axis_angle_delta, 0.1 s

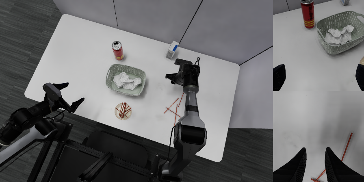R 441 -224 101, 7 5 -100, 12 -99 -4, 25. L 198 222 227, 72 -31 -62, -39 -92 1, 99. Camera 147 -100 945, 20 7 -98, 32 -95 0

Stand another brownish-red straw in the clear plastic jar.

right position: -0.2 -3.4 -2.2; rotation: -0.20 0.49 -0.85 5.6; gripper: 2.4
left position: 0.0 0.0 0.0; rotation: 0.93 -0.32 -0.15 0.1; gripper: 10.0
